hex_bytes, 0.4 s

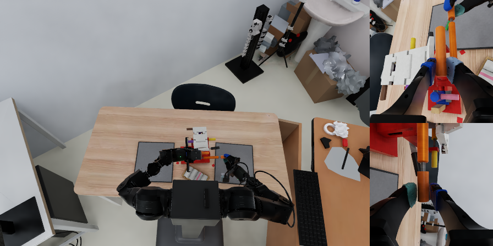R 193 1103 379, -53 24 81, -3 -96 27, 14. L 51 1042 384, 79 55 28, 4 41 -91, 12. Camera 1246, -2 88 47, 100 2 0

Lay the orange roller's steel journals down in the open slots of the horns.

8F880A89C80080A802FFF800800800800800800FFF
